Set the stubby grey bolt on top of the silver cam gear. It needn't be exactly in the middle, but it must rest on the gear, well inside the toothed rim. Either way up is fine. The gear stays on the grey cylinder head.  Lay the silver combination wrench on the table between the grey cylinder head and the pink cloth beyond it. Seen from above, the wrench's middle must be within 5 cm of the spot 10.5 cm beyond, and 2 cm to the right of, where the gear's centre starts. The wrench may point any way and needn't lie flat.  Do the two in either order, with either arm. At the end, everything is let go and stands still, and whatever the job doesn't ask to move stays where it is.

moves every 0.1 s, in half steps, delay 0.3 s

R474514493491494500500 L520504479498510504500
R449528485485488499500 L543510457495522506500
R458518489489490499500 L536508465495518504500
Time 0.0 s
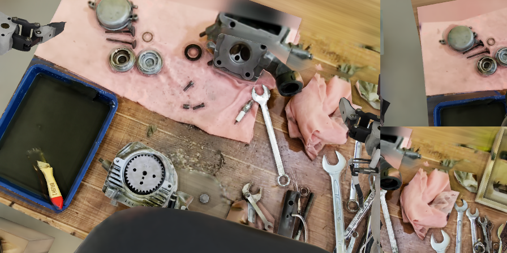C579 R577707304509560579600497492121e564699181 L438698342540556572586503450121e407692226

R458520489489488499500 L533508468497516505500
R448528484483486498500 L541510456496520507500
R439532484482484500500 L548512451495522509500
R438530485482484500500 L548512451494524508500e468486492
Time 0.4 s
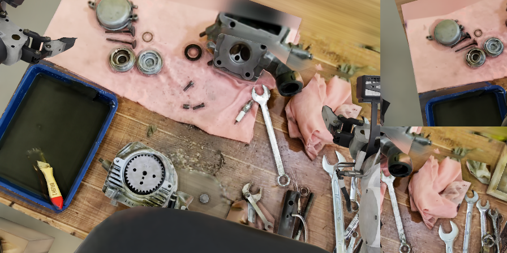C579 R570711302504566575600496498121e564699181 L443700336546559566581504441121e406691225

R437532483480484499500e514498516 L551512450494524508500e461482497
R438530485483484498500e518498518 L546512452495522509500
R439532484483484498500 L549512449494524508500
R437534483480484499500 L549512449494526508500
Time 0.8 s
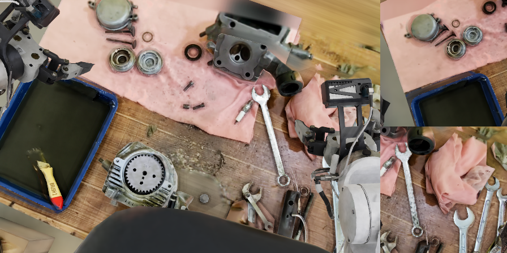C579 R558718298497576565600496509121e565699183 L452702327552564557570506429121e402690223

R439532484482484500500 L547510453496524507500e465480511
R465516493491490500500e516496517 L548510451496524507500e459476514
R488504498e527494509 L549514445493526510500
L547512450494522508500
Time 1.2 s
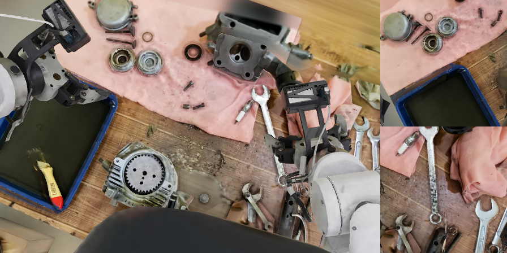C579 R546725294491584554598497520121e566699187 L461704317557569545558506419121e398688224

L549508454496522507500
L552510448495526509500e469476538
Re527492505 L547508453495524506500e462470543
Re533490506 L543510453495524509500
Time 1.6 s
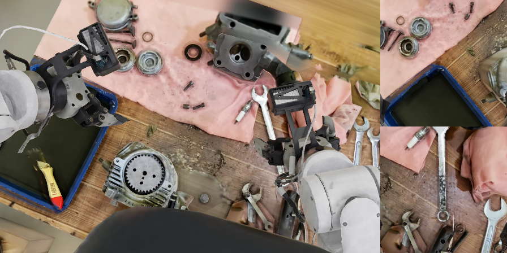C579 R542726293490585552597498523121e569698189 L470706307559574533544506410121e393685227

L547510450496524507500
L547508454497522505500e491484543
L530504473496514503500e481474540
Re533488506 L520504479497512505500
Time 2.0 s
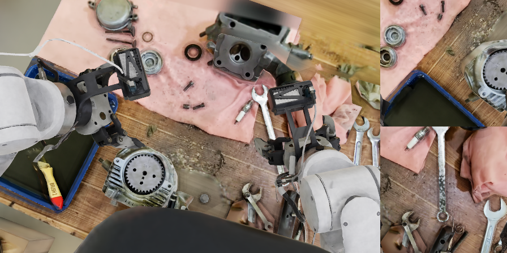C579 R543726293490585552597498523121e572697189 L479709298559578521528504404121e389681234

Re539486507 L520506479497510505500
R504500502 L524506476496510503500e495484531
L519504481497510501500e488478532
L509506487500508504500
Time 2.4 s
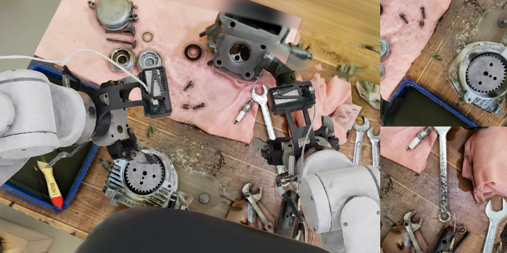C579 R542726293489585552597498523121e574696189 L484710292558580513518503402121e388679241

Re533486506 L511504488498506504500
Re538482509 L511502488e495486522
R504500500 L512502490497504501500e490480524
L507504490499506502500
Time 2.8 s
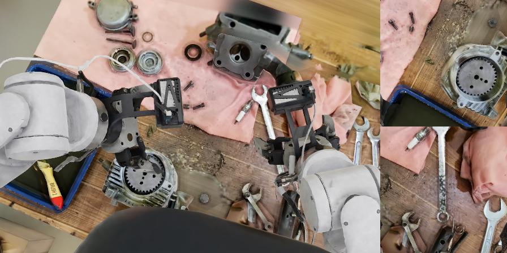C579 R542726294489585552597498523121e576696190 L488710288558581509512502401121e387676246

L509504491499506502500
Re524488506 L503504495
Re524488506 L503500499e495490509
L501500498e494490508
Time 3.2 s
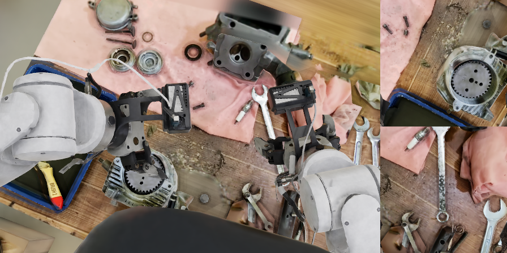C579 R543726294490585552597498523121e580694191 L490711286557582506509501400121e387674249

hold
hold
hold
hold
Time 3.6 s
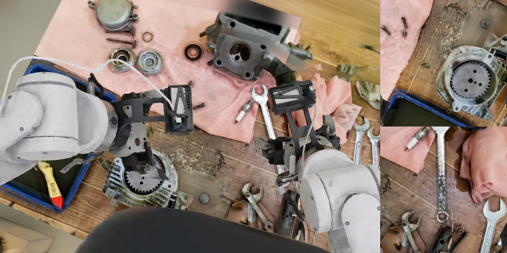C579 R543726294490585552597497523121e582693192 L490711286557582505508501400121e387674250

hold
hold
hold
R499520502496500500460 L478496520502490496500
